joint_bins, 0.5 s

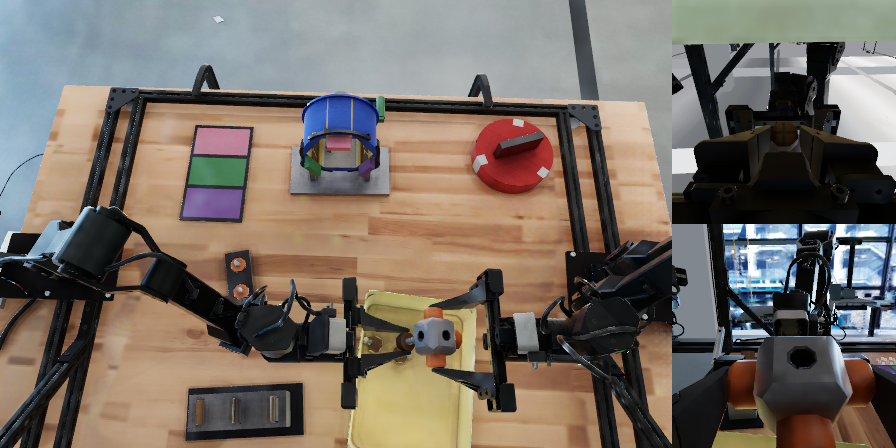R joints 39 84 14 74 38 -3, -129 -133 206, -2 100 4, 100 2 1, 76. L joints -19 131 61 75 -21 3, -129 -92 151, 3 -100 8, 100 3 1, 24. Camera -232 -10 863, 37 3 -93, 4 -100 -1

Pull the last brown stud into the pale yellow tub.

132 121 124 125 132 128 113 128 128 128 128 128 128 0
